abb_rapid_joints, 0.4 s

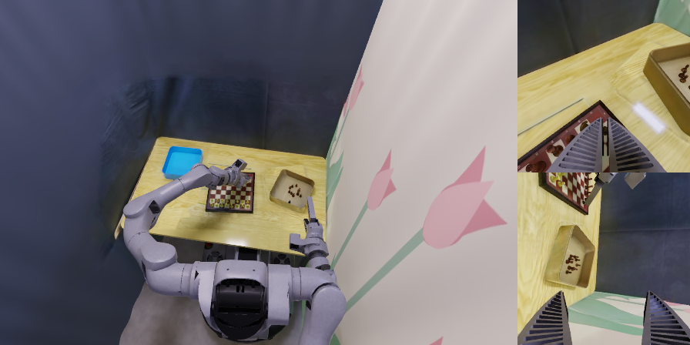R joints -152 16 14 -164 -81 21 25, 369 -254 213, 94 2 -34, 34 2 94, 119. L joints 28 44 70 -99 -79 48 17, 626 10 49, 49 -41 -77, -65 -76 -1, 6. Camera -187 -29 1333, 55 -1 -83, 2 -100 3
T_ROB_R: MoveAbsJ [-152.1,16.4,14.4,-163.8,-81.3,21.4,25.1], vmax, fine, tool0;
T_ROB_R: g_MoveTo 118.8;
T_ROB_L: MoveAbsJ [28.1,43.7,70.0,-99.2,-78.8,48.1,17.2], vmax, fine, tool0;
T_ROB_L: g_MoveTo 6.0;

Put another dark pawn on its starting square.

T_ROB_L: MoveAbsJ [28.4,43.4,70.2,-98.9,-78.4,47.8,17.2], vmax, fine, tool0;
T_ROB_L: g_MoveTo 21.0;
